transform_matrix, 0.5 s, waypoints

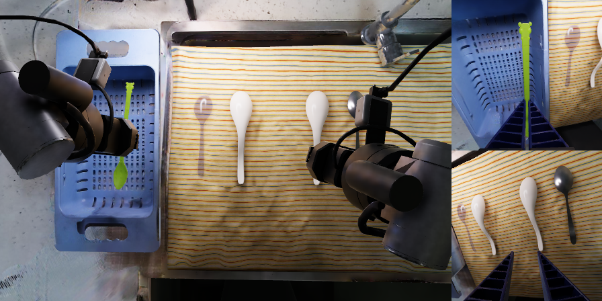R 308 -118 110, 23 23 -95, -23 -93 -28, 36. L 337 214 107, 0 -15 -99, -9 -99 15, 6. Camera 296 2 870, 4 5 -100, 0 -100 -5
right matrix: 0.947 -0.225 0.229 0.308 -0.277 -0.934 0.225 -0.118 0.163 -0.277 -0.947 0.110; gripper: 0.036
left matrix: 0.996 -0.091 -0.002 0.337 -0.090 -0.985 -0.146 0.214 0.011 0.145 -0.989 0.107; gripper: 0.006

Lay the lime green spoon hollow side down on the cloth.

right matrix: 0.770 -0.628 0.116 0.322 -0.602 -0.652 0.461 -0.111 -0.214 -0.425 -0.880 0.163; gripper: 0.037
left matrix: 0.919 -0.394 0.000 0.328 -0.321 -0.750 -0.578 0.111 0.227 0.532 -0.816 0.171; gripper: 0.000
